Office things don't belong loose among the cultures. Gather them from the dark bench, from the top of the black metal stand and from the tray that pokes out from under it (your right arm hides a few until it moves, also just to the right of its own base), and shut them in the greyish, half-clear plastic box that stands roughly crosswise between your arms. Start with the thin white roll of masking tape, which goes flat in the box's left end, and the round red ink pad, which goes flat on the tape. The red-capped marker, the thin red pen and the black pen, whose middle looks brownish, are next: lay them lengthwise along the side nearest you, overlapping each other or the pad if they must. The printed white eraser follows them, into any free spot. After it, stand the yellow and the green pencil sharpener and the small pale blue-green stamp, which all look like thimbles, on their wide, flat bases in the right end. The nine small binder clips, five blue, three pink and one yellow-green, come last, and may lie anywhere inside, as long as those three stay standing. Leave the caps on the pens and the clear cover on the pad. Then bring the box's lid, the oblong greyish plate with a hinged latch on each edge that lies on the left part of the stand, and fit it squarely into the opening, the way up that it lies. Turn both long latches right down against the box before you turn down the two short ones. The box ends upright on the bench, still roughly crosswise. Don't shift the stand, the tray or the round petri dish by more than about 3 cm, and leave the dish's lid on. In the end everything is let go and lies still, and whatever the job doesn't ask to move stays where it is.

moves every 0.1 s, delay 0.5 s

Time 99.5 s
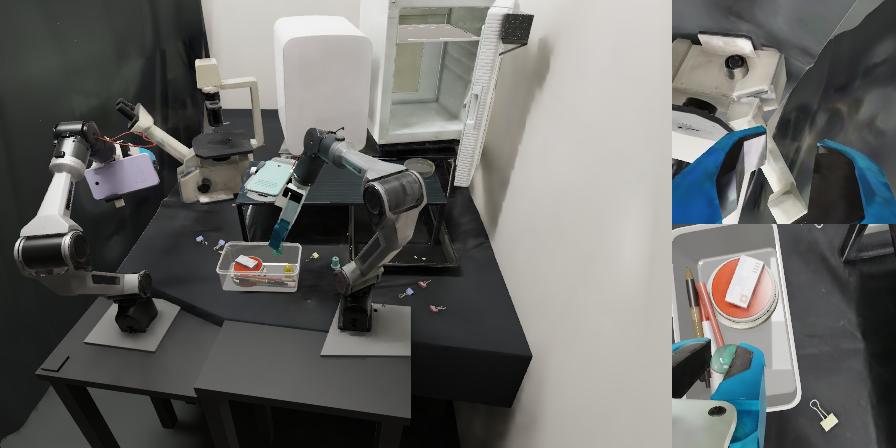C535 R463668462458590507518500598022 L368638509494567574406520474034

R496529501
R499531503
R499531503
R498530503
R498529503
R498525503
R498521503
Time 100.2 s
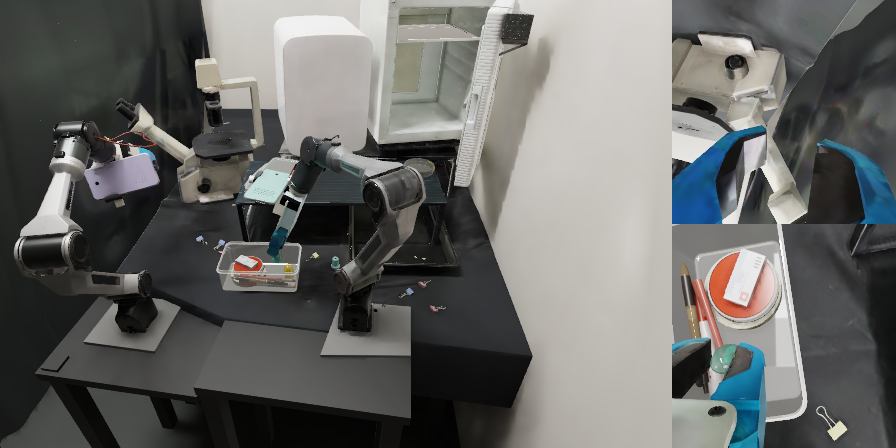C535 R461673461459591506518502598022 L368638509494567574406520474034

R498513503
R499507502
R499503501
R500503501
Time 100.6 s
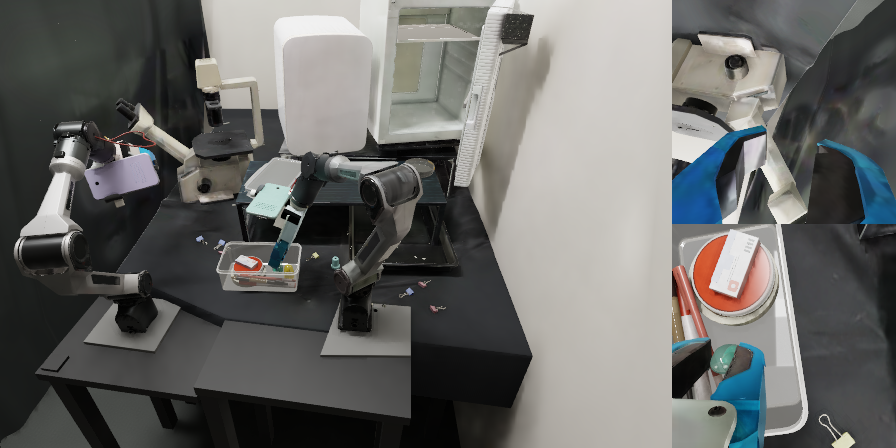C535 R461683461459591505518502598022 L368638509494567574406520474034

R500502501501500500514
R500502501501500500509
hold
hold
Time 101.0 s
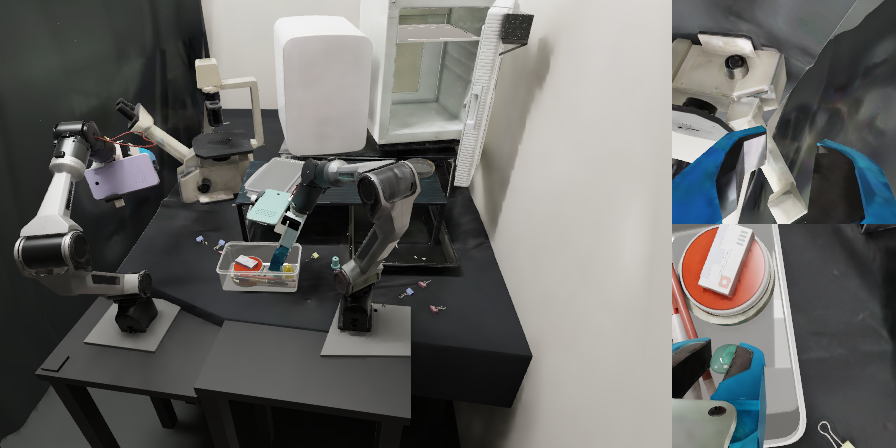C535 R461688461459591506518502598022 L368638509494567574406520474034

hold
hold
hold
R500488499
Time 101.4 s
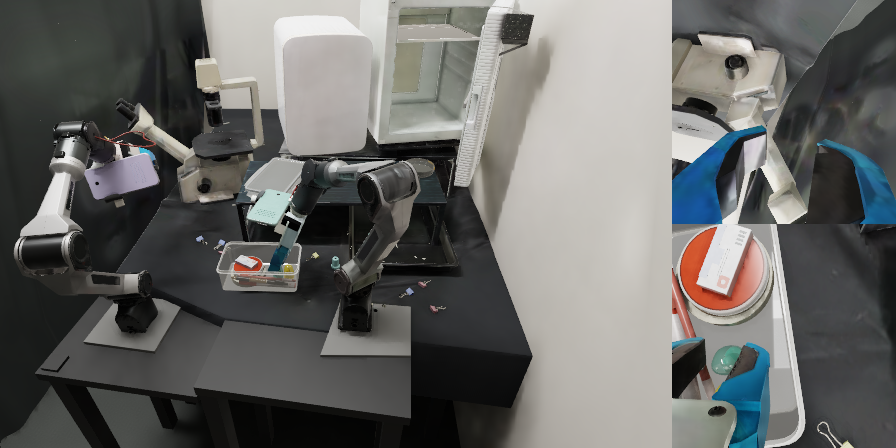C535 R461688461459591506519501598031 L368638509494567574406520474034

R500476499
R499464499
R500459498
R516457506511495498500
R532456514522491496500
R553465518528490490509
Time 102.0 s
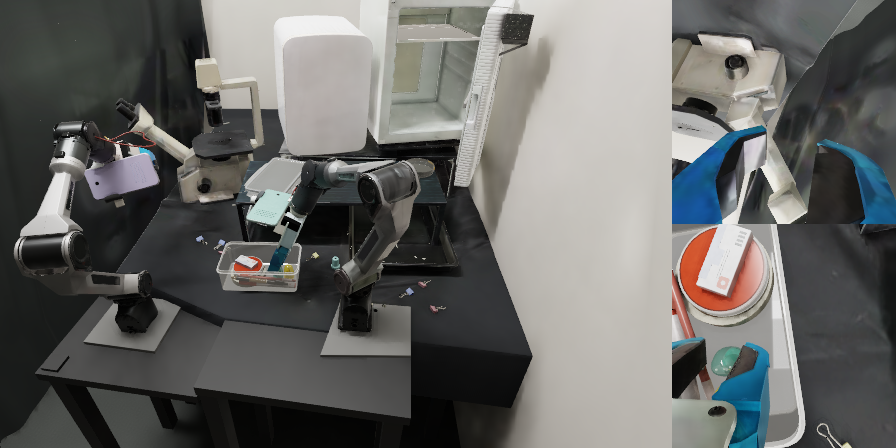C535 R461687462458591507519501598031 L368638509494567574406520474034

R567474519528492484509
R580497518521494475509
R588517517514495468505
R582528514506494467500
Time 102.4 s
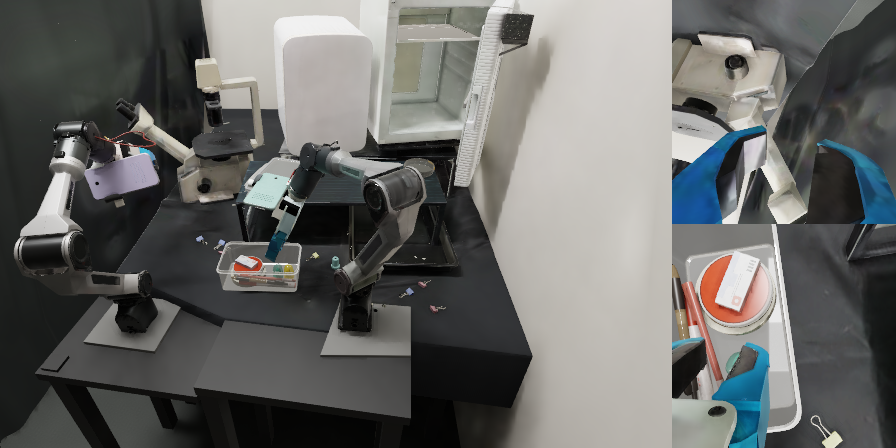C535 R461675462458590511516496599031 L368638509494567574406520474034

R572528511502492469500
R552519508500493477500
R537513506500495483500
R523506503499497490500
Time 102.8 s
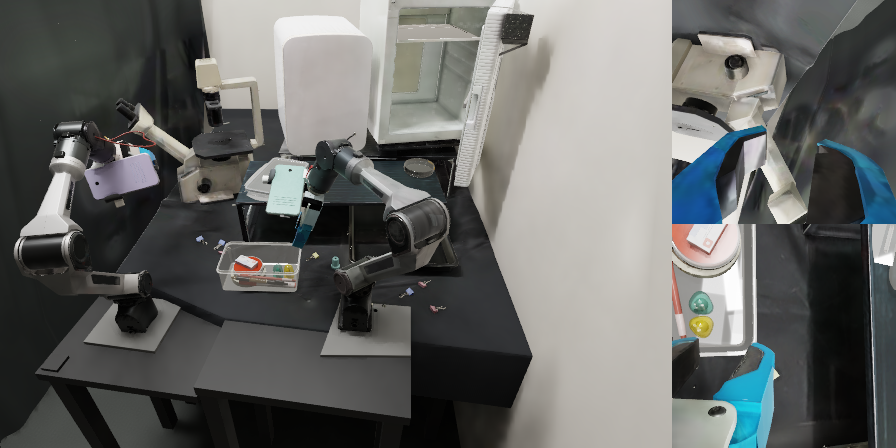C535 R477667468466589531505468595041 L368638509494567574406520474034

R514502502500499494500
R509500502500500497500
R508500501
R508500501
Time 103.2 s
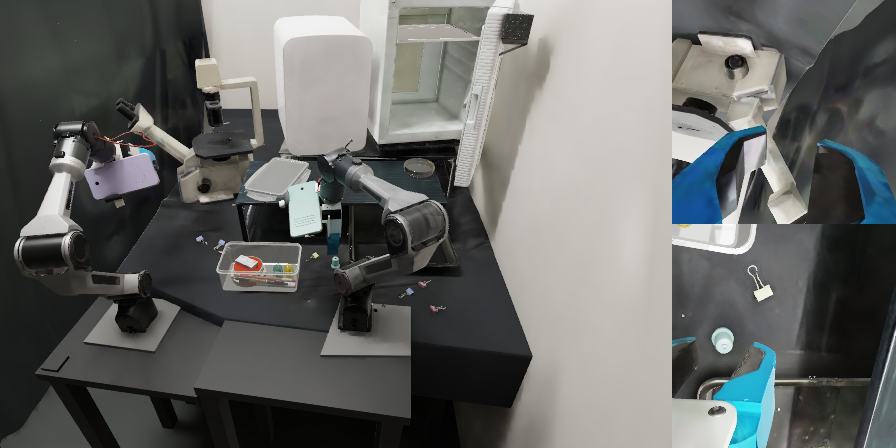C535 R500676472494593535485464592043 L368638509494567574406520474034

R507500501
R506500501
R505500500
R503500500
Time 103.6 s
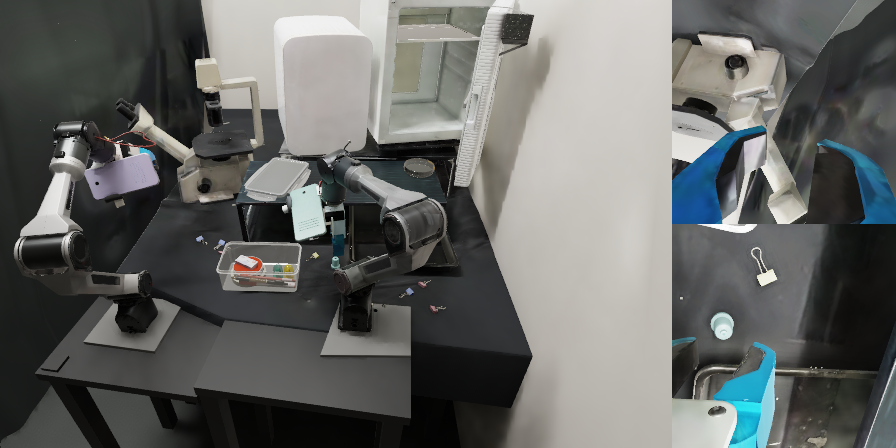C535 R502677472497594535482465592043 L368638509494567574406520474034

R502500499
hold
hold
hold
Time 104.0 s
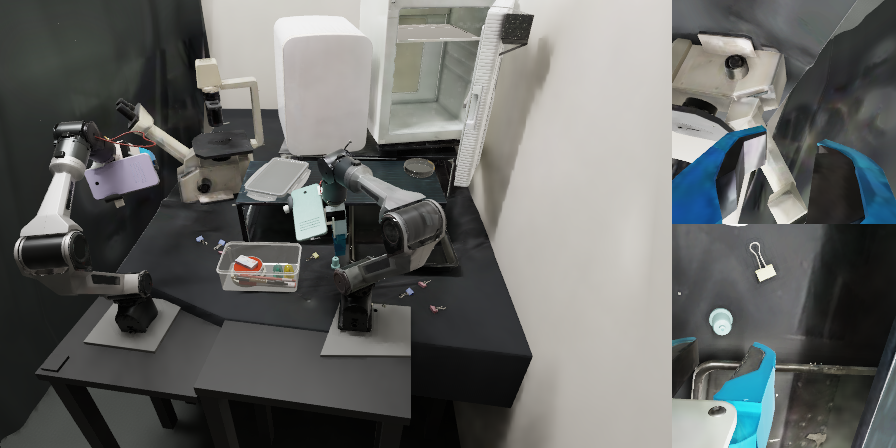C535 R503677473498594535482465592043 L368638509494567574406520474034

hold
hold
R497507499494500499500
R494515498487500497500
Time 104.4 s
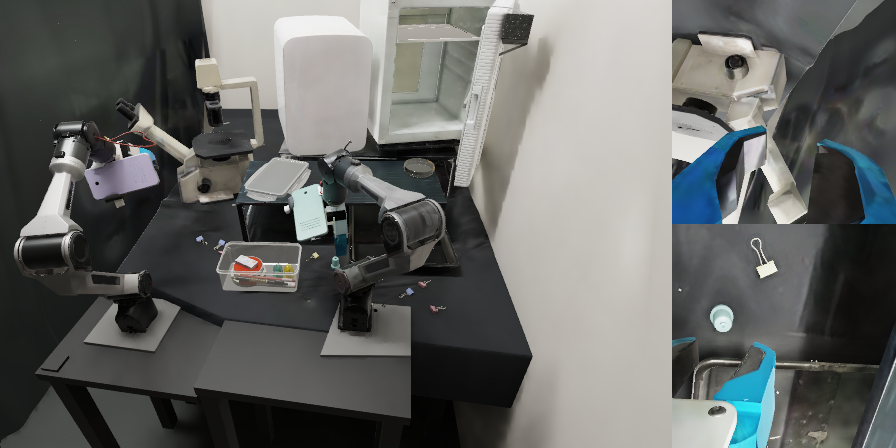C535 R504677473499594535482465592043 L368638509494567574406520474034

R490521498481499497500
R487523499479499498500
R489523498481499498500
R492521498484500497500
R494519498490501498500
R494517499494501500500
